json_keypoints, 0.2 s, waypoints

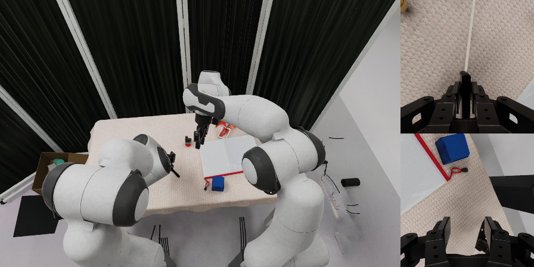R 475 15 219, -48 13 -87, -79 37 49, 40. L 410 164 98, 15 -22 -96, 69 -67 27, 13. Camera -105 11 1156, 56 0 -83, 0 -100 0
{"right": {"points": [531.9, 0.2, 323.1, 498.4, 4.2, 204.0, 450.7, 26.6, 233.5]}, "left": {"points": [391.8, 190.3, 213.1, 421.5, 152.6, 101.9, 398.9, 174.5, 93.2]}}

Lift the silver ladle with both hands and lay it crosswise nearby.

{"right": {"points": [567.5, 37.1, 305.0, 523.9, 47.8, 189.7, 480.6, 72.2, 224.2]}, "left": {"points": [379.6, 194.3, 214.2, 416.3, 154.3, 106.7, 403.0, 167.2, 99.2]}}
